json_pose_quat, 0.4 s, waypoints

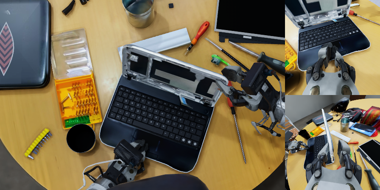R 395 -263 206, 68 69 -26, 69 -72 -10, 27. L 291 -40 43, 59 -71 -39, -78 -63 -4, 0. Camera 177 -14 1248, 21 -5 -98, -22 -97 0
{"right": {"position": [0.395, -0.263, 0.206], "rotation": [0.263, -0.748, -0.266, -0.549], "gripper": 0.027}, "left": {"position": [0.291, -0.040, 0.043], "rotation": [0.222, 0.746, -0.369, 0.508], "gripper": 0.000}}

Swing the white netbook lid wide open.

{"right": {"position": [0.440, -0.292, 0.187], "rotation": [0.309, -0.807, -0.180, -0.469]}, "left": {"rotation": [0.222, 0.748, -0.370, 0.505]}}
